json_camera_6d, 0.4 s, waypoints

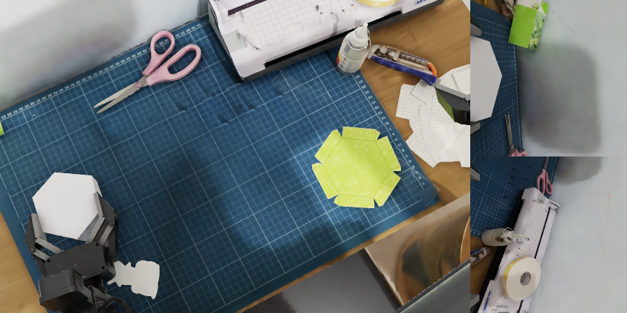R 270 -120 654, -58 -42 70, 69 -70 16, 107. L -244 71 786, -32 -87 38, 95 -32 8, 86. Camera 836, 0 -22 -98
{"right": {"position": [0.270, -0.120, 0.654], "rotation": [-0.424, -0.574, -0.700, 0.694, -0.703, 0.157], "gripper": 0.107}, "left": {"position": [-0.244, 0.071, 0.786], "rotation": [-0.054, -0.380, -0.923, 0.945, -0.317, 0.075], "gripper": 0.086}}

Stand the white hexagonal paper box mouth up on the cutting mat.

{"right": {"position": [0.270, -0.120, 0.654], "rotation": [-0.424, -0.574, -0.700, 0.694, -0.703, 0.157], "gripper": 0.107}, "left": {"position": [-0.244, 0.070, 0.782], "rotation": [-0.054, -0.377, -0.925, 0.947, -0.312, 0.072], "gripper": 0.084}}
